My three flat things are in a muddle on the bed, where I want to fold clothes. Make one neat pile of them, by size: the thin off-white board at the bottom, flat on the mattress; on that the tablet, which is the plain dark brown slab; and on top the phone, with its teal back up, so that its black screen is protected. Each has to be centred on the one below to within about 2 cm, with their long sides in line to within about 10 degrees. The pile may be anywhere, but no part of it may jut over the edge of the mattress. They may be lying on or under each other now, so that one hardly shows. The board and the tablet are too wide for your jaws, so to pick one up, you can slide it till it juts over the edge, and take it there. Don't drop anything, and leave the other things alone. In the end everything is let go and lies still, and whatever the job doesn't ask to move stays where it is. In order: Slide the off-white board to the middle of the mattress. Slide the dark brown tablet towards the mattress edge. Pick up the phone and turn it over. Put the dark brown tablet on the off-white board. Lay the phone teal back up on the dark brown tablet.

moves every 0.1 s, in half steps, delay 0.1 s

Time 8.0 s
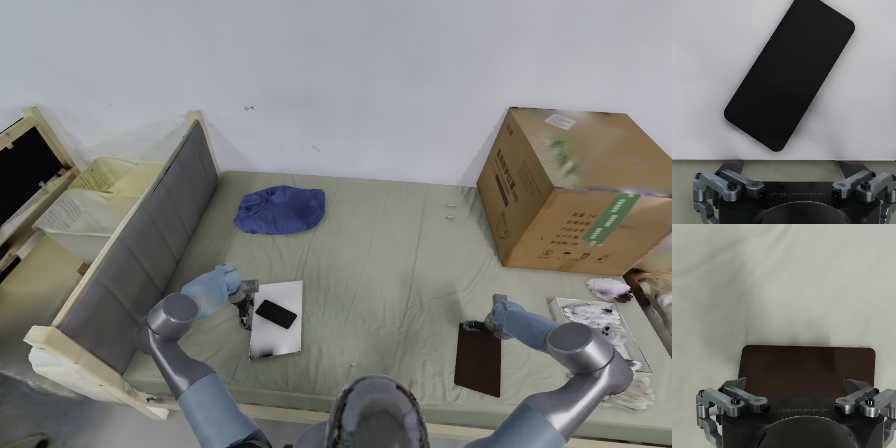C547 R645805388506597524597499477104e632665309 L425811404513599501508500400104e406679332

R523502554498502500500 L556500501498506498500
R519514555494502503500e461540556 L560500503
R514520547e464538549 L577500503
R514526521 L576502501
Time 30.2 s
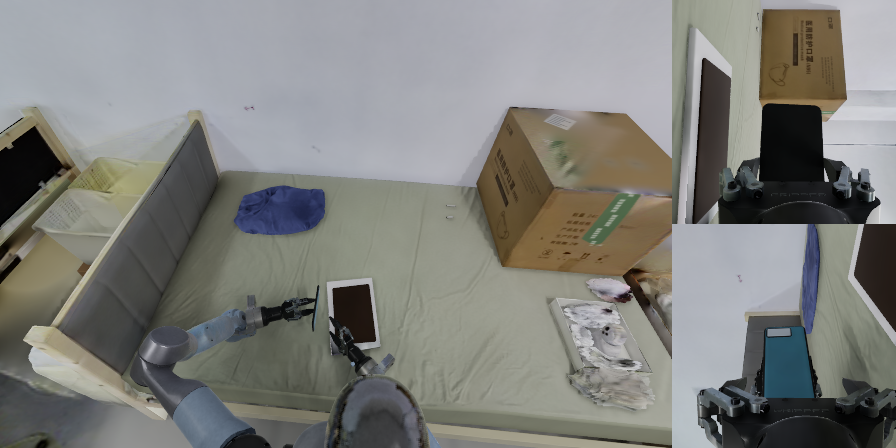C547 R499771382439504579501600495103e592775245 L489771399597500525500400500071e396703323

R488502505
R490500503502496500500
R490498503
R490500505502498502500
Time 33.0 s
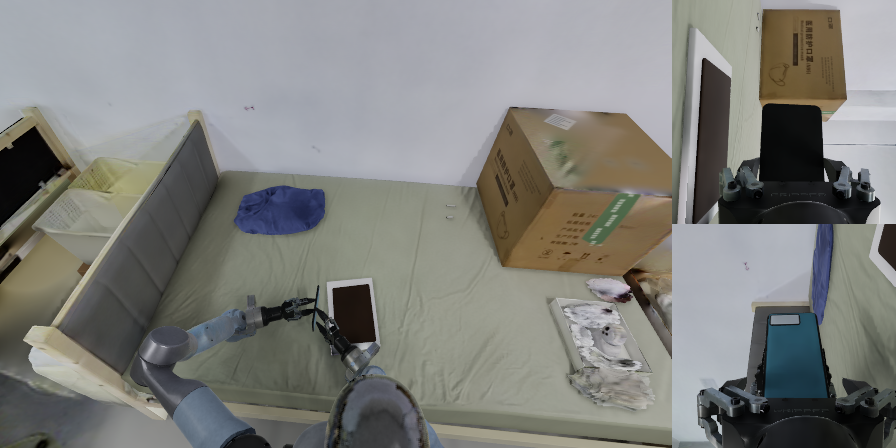C547 R487771390436501577500600499103e592776262 L489771399597500525500400500071e396703323

R498500500502500500460
R498500500500500500460
R498500500500500500476
R498498500500500500480
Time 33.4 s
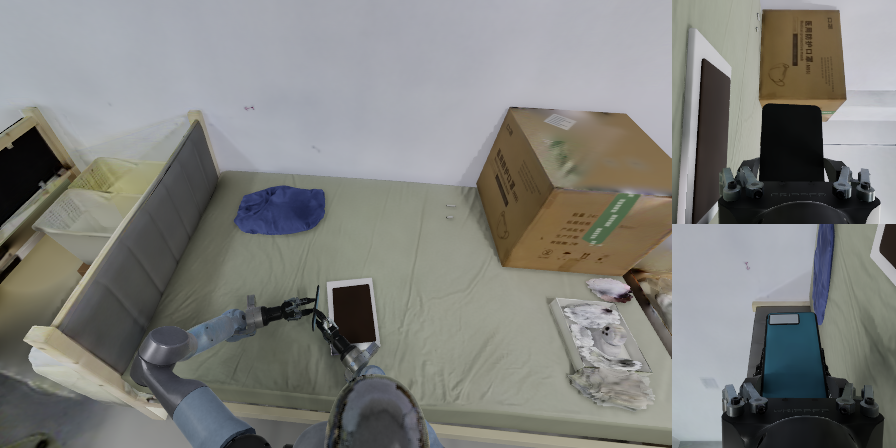C547 R486771391436500577500600499071e592776263 L489771399597500526500400500071e396703323

R498498500500500500480
R498498500500500500480
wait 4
L500502500500500500533
L500502500500500500533
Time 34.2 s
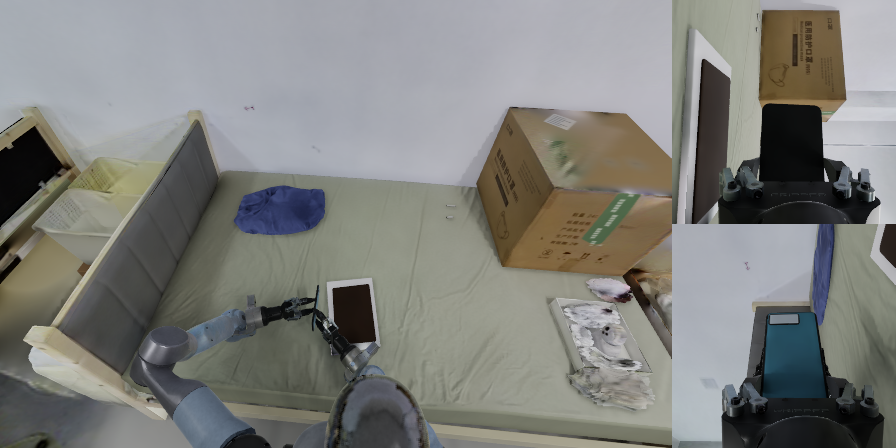C547 R486771391436501577500600499071e592776263 L489771399597500526500400500073e396703323

L500500500500500500527
L498500500500500500509
hold
hold
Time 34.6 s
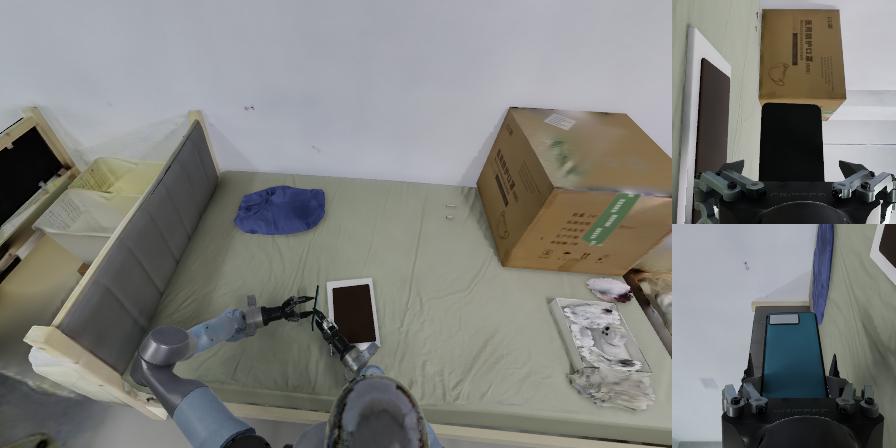C547 R486771391436501577500600499071e593776264 L489771399597500525500400499103e396703322

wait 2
R519506506500498478490 L467498489
R537512513498496456490 L436496478
R548500520502496450490 L413496476
R544494518504496451490 L417492475e482470481
R542500516502496450490 L424492477e489468489
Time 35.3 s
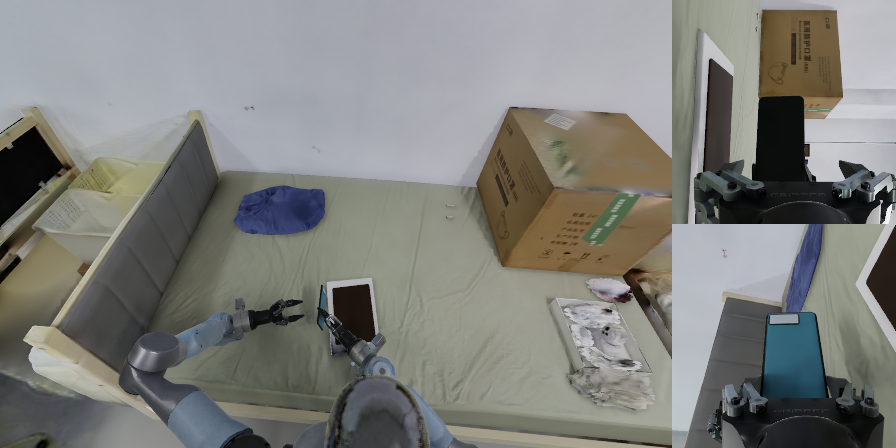C547 R493774393437521575529596498071e600773270 L477770394597499525499400500103e392701318

R542504516500496450490 L430496478
R540504517502496450490e513482551 L444498483
R540510517502496450490e504484550 L457498488
R542520518502496450490 L479498494
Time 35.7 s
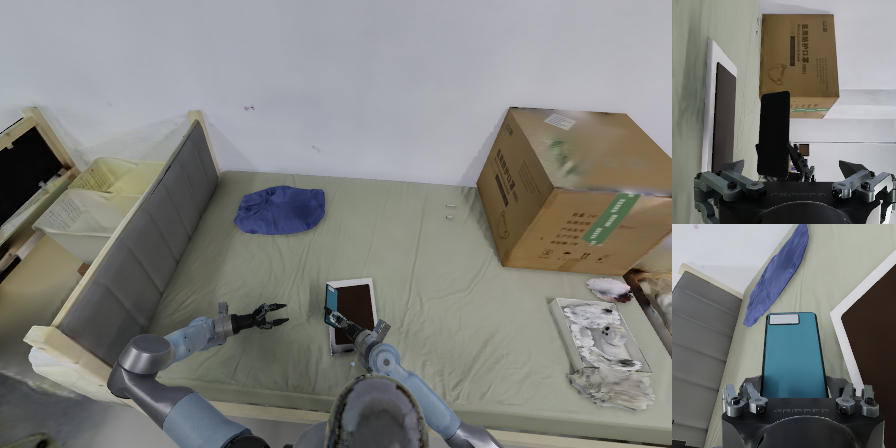C547 R502777396447544573563578499071e606768280 L465769390597499525499400500103e390698315

R548526522502496450490 L490500501
R552538519499498448490 Le507490511
R550546522499498448490 Le507488513
R546550520499496448490
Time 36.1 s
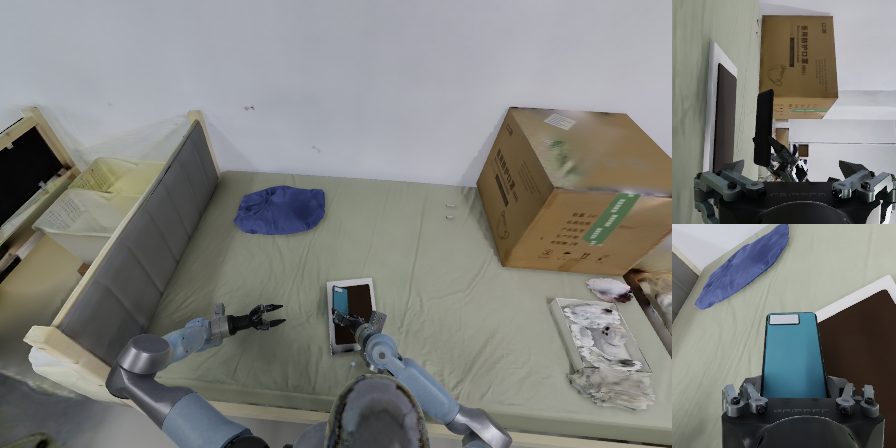C547 R511784399465560572587550501071e607763291 L463769389597499525499400500103e390697315

R548552520499498448490
R546548518500498452490
R542546516500498454490
R535538515499500464490
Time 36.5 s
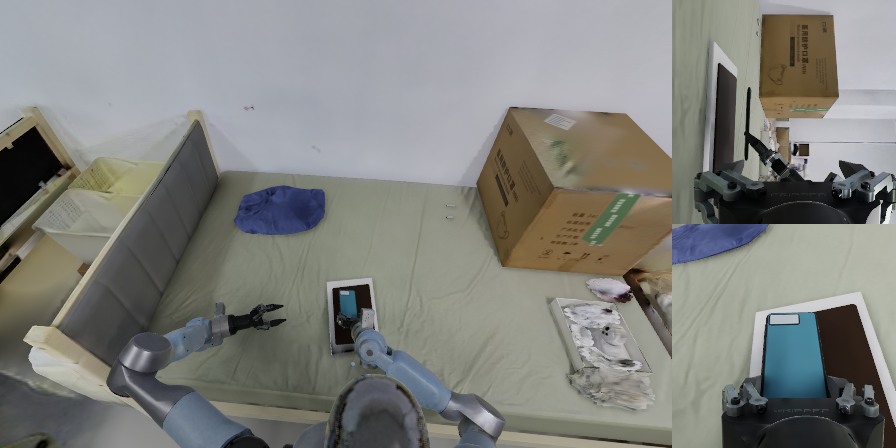C547 R520794402486569571599516504071e605760299 L463769389597500525500400500103e390696315

R525528512500500474490e502472540
R517514511501500486490e509474529
R511502507501500494490
R506502503
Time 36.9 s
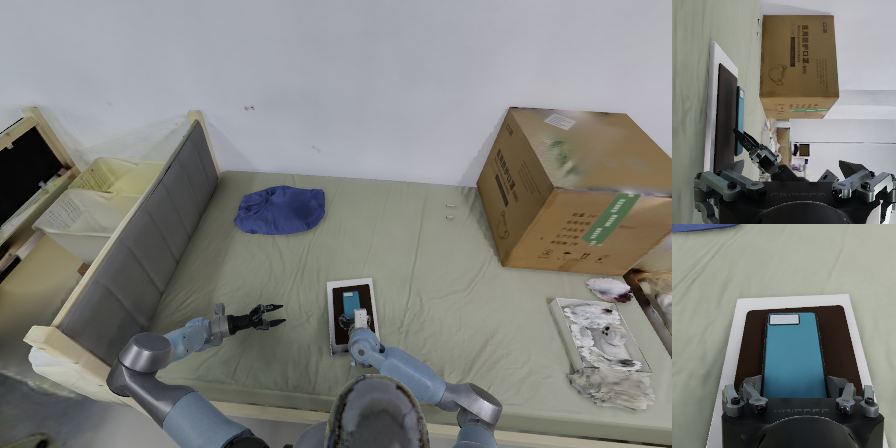C547 R524798404496571570600501505071e604756305 L463769389597500525500400500103e390696316

R506502501
R506500503
R506500503
R504500502
R504498502
hold
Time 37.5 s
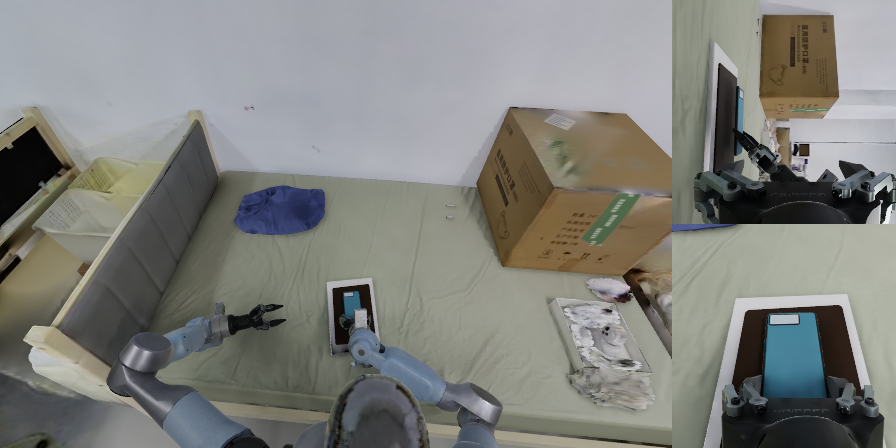C547 R524798404497571570600500505071e604756305 L463769389597500525500400500103e390696316

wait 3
R500510500
R500522500
R502534498
R502536496e509488509
R502522496498500498530e509486511
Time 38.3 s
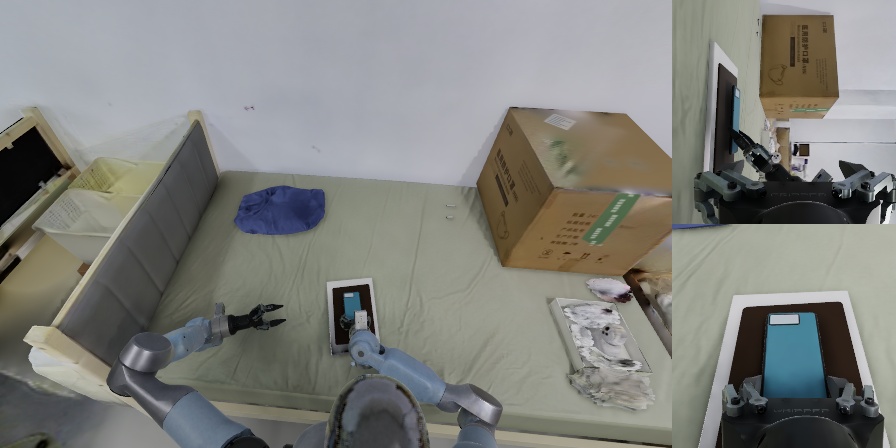C547 R524802404497570571600500504071e605756304 L463769389597500525500400500103e390696316

R500508500498500498530
R498502498498500500525
R498506496498500500508
R500506496
